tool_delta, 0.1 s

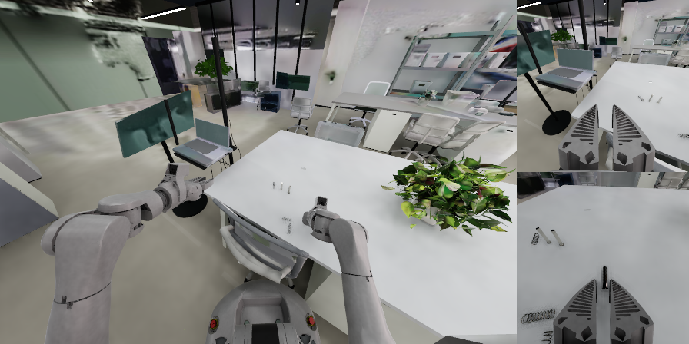R 275 648 439, 22 77 59, 93 1 -36, 30. L -220 420 472, 21 47 86, 97 0 -23, 33. Base. Camera 666, 0 62 78, 100 0 0

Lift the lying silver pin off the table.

R501500501500500500501 L500500500500500500500 B500500500
